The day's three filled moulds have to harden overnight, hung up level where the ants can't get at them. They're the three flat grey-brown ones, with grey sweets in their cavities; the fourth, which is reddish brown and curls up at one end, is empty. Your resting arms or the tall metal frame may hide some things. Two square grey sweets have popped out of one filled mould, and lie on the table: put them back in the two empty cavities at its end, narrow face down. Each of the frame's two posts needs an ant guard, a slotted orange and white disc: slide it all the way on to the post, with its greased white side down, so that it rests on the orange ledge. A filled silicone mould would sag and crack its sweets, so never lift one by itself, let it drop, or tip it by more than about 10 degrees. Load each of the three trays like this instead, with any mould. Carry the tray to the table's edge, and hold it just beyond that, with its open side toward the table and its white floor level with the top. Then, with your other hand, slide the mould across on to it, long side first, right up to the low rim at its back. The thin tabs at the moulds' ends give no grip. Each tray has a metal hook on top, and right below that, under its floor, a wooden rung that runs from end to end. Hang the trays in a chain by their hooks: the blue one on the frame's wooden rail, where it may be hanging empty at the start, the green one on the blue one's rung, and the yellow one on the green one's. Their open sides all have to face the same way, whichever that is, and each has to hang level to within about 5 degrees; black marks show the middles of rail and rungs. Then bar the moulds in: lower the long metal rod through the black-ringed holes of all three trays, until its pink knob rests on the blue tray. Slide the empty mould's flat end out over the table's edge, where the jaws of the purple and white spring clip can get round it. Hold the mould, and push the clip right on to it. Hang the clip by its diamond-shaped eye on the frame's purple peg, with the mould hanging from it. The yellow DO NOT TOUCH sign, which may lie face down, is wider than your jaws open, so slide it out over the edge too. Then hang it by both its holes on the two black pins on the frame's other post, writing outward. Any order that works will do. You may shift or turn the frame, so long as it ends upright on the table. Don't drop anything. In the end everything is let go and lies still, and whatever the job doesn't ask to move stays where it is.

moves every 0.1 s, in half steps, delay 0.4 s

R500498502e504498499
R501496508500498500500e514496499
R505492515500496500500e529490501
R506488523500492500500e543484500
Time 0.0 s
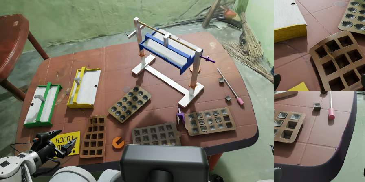C555 R602682306476560576595500530083e565659203 L401682325536559572590499456083e421658214

R505486530500490498500e553476502
R504484536500490498500e562470505
R501484540498488500500e571462509
R500484545496488501500e580454516
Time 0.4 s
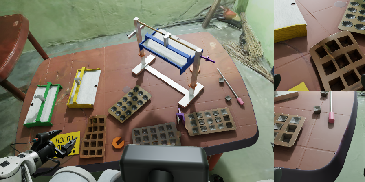C555 R603680309474559576595500532083e569657203 L401682325536559572590499456083e421658214

R499486549494486501500e586446523
R493488552492486501500e587438533
R492494556490488502500e587430541
R488500557486488501500e583424552
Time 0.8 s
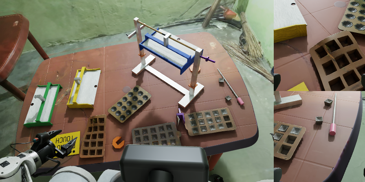C555 R604675317468559574592500540083e583650205 L401682325536559572590499456083e421658214

R484506556482488499500e579420565
R482510556479490498500e571416575
R480516557479492496500e560414583
R479522555477494494500e549416591
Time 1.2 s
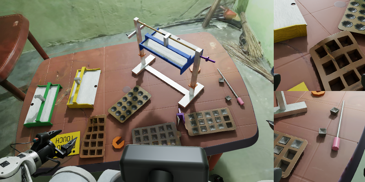C555 R602672329461562568588503548083e600637213 L401682325536559572590499456083e421658214

R477530553476496492500e536418599
R479534551476498490500e523420604
R478538545475498488500e511424608
R478538545477498486500e500432610
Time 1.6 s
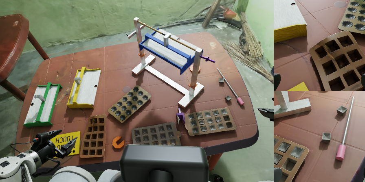C555 R597673341457571557584509553083e614620228 L401682325536559572590499456083e421658214

R479538540477500484500e487436608
R482536538478500482500e478442604
R480536536482500481500e469452599
R483538531484500481500e464460590
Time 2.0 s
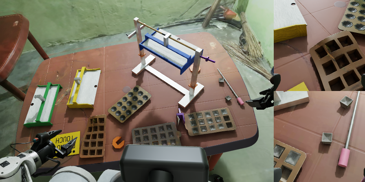C555 R592679352461581544584512552083e618604249 L401682325536559572590499456083e421658214

R485534527487500482500e460468582
R484530525489502482500e458474573
R486526521489500484500e461480564
R487520517492500487500e463484554
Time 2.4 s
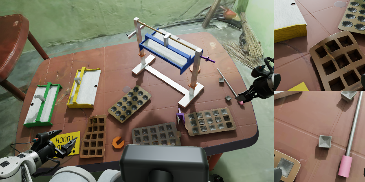C555 R587685360471590532586509551083e613593270 L401682325536559572590499456083e421658214

R492516514494500489500e471488540
R494512509496500491500e477494529
R499508506497500494500e487498517
R502506502e495500507
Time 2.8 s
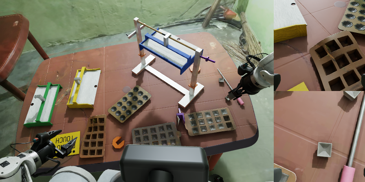C555 R583691366482595525587504550083e605588284 L401682325536559572590499456083e421658214

R502502500
hold
hold
hold
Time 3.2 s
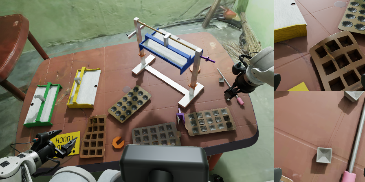C555 R582692368486596523587501550083e601587290 L401682325536559572590499456083e421658214

R498512502500504500460
R499524504500506500460
R499530504500508500464
R499528506500508500484
R497524507500506500494
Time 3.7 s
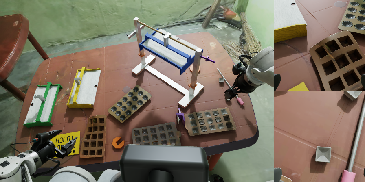C555 R582693368487597522587501549076e601587290 L401682325536559572590499456083e421658214

R499522506500506500500
R499520504
R499518504502504500500
R499514504
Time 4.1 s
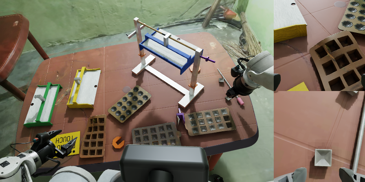C555 R582698368488597523590501545035e600590292 L401682325536559572590499456083e421658214

R499514504e488498512
R499512504e484498515
R505512503
R503510504
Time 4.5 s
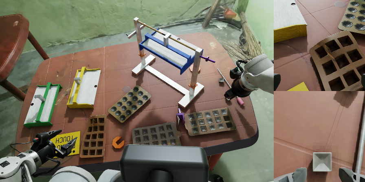C555 R581702369489597523591500542035e600592294 L401682325536559572590499456083e421658214

R500512502
R500510502
R501508504
R499508504e486496513
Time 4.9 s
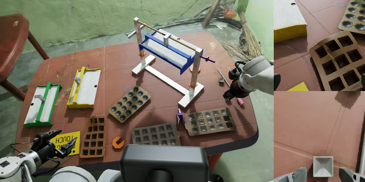C555 R581704370489597524591500542035e598592296 L401682325536559572590499456083e421658214

R497508505e484494513
R504506501
R504506501
R500508502
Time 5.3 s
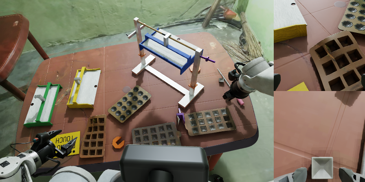C555 R581706370489597524591500541035e597593297 L401682325536559572590499456083e421658214

R500508502
R500508502
R498508502e488498510
R498508502e484496513
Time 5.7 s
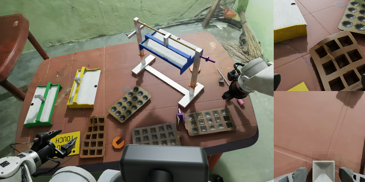C555 R581707370489597524591500542035e595592298 L401682325536559572590499456083e421658214

R505504503
R505502503
hold
hold
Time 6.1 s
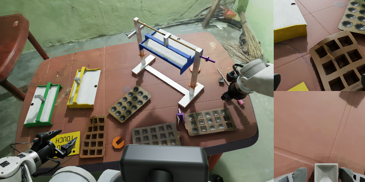C555 R580709370489596524591501542035e594593299 L401682325536559572590499456083e421658214

hold
hold
R502500500500502500465
R502500500500502500465
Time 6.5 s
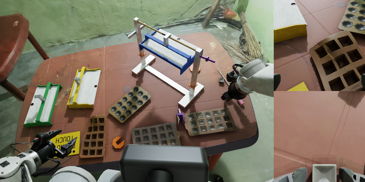C555 R580709371489597524591500542034e593592300 L401682325536559572590499456083e421658214

R502500500500500498479
R500500500498500498480
R500500498498500500480
R500488500
R502476500
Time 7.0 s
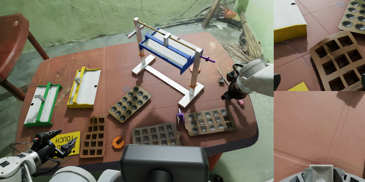C555 R581709371489596524591500541021e593592300 L401682325536559572590499456083e421658214

R500468500
R500470498
R500470498
R502472498
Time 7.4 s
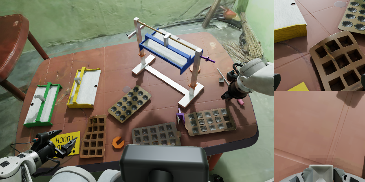C555 R581708371489597523591500541021e593592300 L401682325536559572590499456083e421658214

R502482500
R502494498
hold
hold
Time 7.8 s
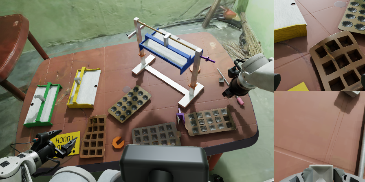C555 R580703371489597523591500541021e594588299 L401682325536559572590499456083e421658214

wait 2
R499498496502502500490e503496495
R496496487502508500490e510490486
R487492472504514501490e518482474
R479488453505518503490e526476463
R474484436503522504490e528474454
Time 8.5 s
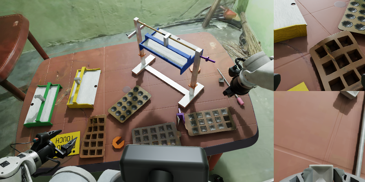C555 R581701371489597523591500541021e594587298 L401682325536559572590499456083e421658214

R470484424500524502490e530476452
R465484419498522500490e528480452
R465484419494518501490e523486457
R469486432494514501490e518490464
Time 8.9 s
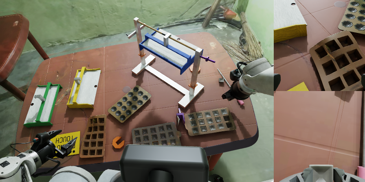C555 R579699364492596527596499529021e598584292 L401682325536559572590499456083e421658214

R480490459498508500490e512494477
R491496483e504498491
hold
hold
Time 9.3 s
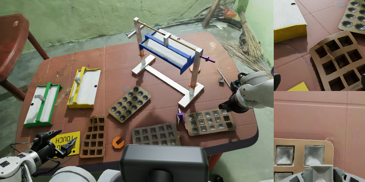C555 R573696348497597526599500514021e603580283 L401682325536559572590499456083e421658214

hold
hold
hold
hold
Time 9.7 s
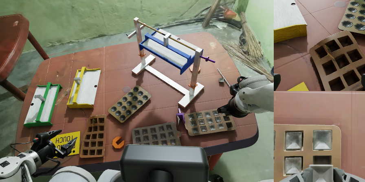C555 R571695344497597525599500512021e604580281 L401682325536559572590499456083e421658214

R500512500
R502524500500502500490
R502530500
R502530502
R503528504502502500490
R500520502
R500512502
R501508504
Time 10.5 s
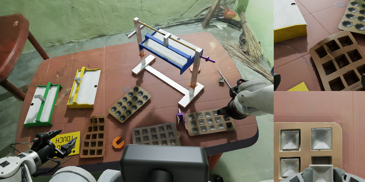C555 R572700344497597525599500511021e604581283 L401682325536559572590499456083e421658214

R501508504
R498508502
R498508502
R499508504
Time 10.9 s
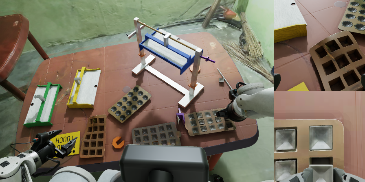C555 R572704344498597526600500510021e604583285 L401682325536559572590499456083e421658214

R499504504500500500514
R499500504500500500507
R499500504500500500505
hold
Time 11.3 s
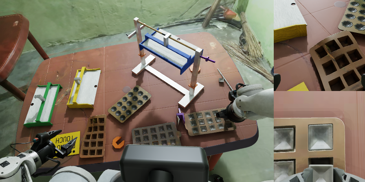C555 R572705344498597526600500510021e604584285 L401682325536559572590499456083e421658214

hold
hold
hold
R500488500
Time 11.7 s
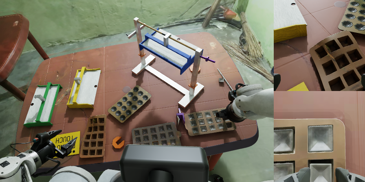C555 R572706344498597526600500509028e603584286 L401682325536559572590499456083e421658214

R500476500
R500468500
R502470498
R502470498
R502470498
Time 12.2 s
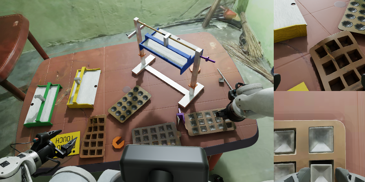C555 R572704344497597526600500510028e603584285 L401682325536559572590499456083e421658214

R500478500
R502490500
R502498498
hold
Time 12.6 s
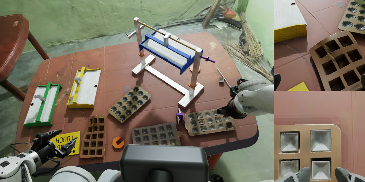C555 R572698344497597526600500510028e604581282 L401682325536559572590499456083e421658214

hold
hold
hold
hold
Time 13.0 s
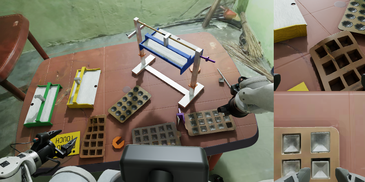C555 R572696345497597526600500510028e604580282 L401682325536559572590499456083e421658214

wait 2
R506500511502502500500e497500505
R518500543506508497500e488500523
R530500588511516496500e474504545
R529498627519520494500e460510562
R522496644524522496500e454518569
R508494647524522500500e449524568
R496492635525518502500e452528560
R488492610521514502500e460526548
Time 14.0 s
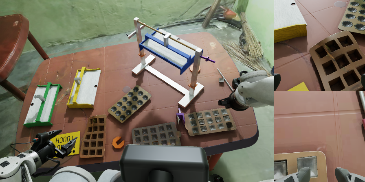C555 R576696356502595531600498501028e601581287 L401682325536559572590499456083e421658214

R488496567513508502500e473520529
R493498530506502501500e488508512
R496500509
R499500504
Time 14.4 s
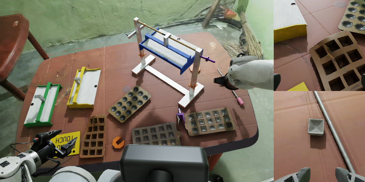C555 R577695383508589546599498486028e592584299 L401682325536559572590499456083e421658214

hold
hold
hold
R501510508500502500506
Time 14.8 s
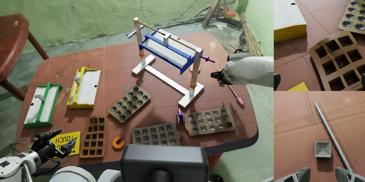C555 R576694389508587549599500484028e589587302 L401682325536559572590499456083e421658214

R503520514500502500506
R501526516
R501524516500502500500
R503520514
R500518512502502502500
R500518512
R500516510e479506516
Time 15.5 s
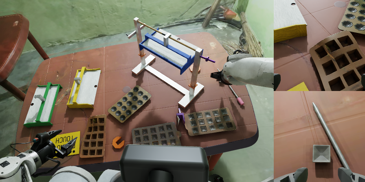C555 R577698392509587549599499483033e587590304 L401682325536559572590499456083e421658214

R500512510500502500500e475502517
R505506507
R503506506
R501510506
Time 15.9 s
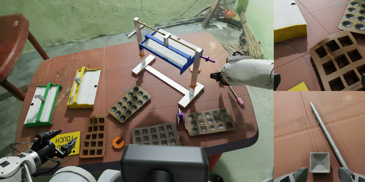C555 R578702394509587549598500482033e585593306 L401682325536559572590499456083e421658214

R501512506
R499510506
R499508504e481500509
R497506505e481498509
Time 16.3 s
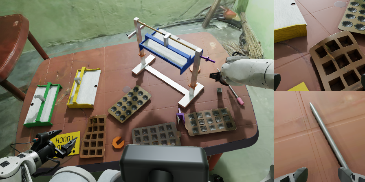C555 R578704395510587549598500481033e582594308 L401682325536559572590499456083e421658214

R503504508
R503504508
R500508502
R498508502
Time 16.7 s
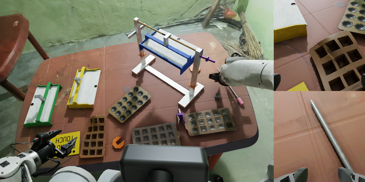C555 R578706396509587549598500481033e581595310 L401682325536559572590499456083e421658214

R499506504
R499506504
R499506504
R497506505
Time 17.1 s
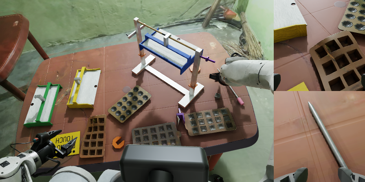C555 R579707397510586549598500481033e579596310 L401682325536559572590499456083e421658214

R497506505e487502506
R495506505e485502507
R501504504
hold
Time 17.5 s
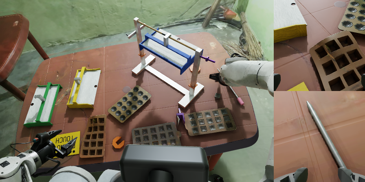C555 R579708398510587549598499481033e579597311 L401682325536559572590499456083e421658214

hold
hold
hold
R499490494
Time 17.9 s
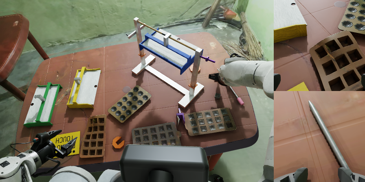C555 R579709398510587549598500481033e577598312 L401682325536559572590499456083e421658214

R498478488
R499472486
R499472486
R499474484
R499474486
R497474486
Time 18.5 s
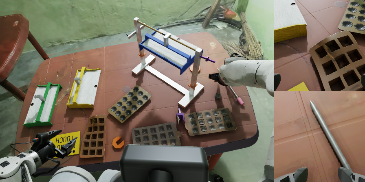C555 R578707397510587549598500481033e578595311 L401682325536559572590499456083e421658214

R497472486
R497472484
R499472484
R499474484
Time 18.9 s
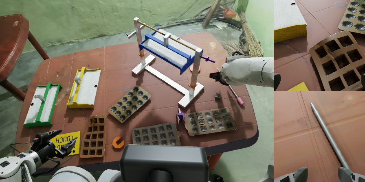C555 R578702394510587549598500481033e580590309 L401682325536559572590499456083e421658214

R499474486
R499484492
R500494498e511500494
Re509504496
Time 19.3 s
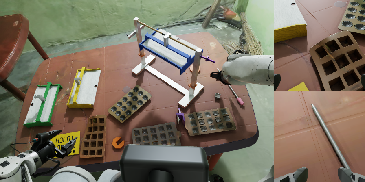C555 R577697391510587549598500481033e581585306 L401682325536559572590499456083e421658214

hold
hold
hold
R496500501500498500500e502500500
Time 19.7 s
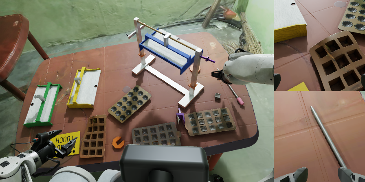C555 R577694390510586549598500481033e583582305 L401682325536559572590499456083e421658214

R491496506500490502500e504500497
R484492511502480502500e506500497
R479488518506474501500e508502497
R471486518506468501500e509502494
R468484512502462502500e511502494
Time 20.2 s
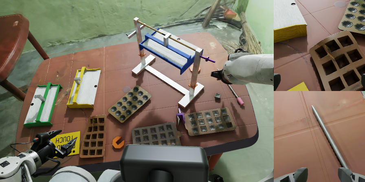C555 R576694390509586549599500483033e583583304 L401682325536559572590499456083e421658214

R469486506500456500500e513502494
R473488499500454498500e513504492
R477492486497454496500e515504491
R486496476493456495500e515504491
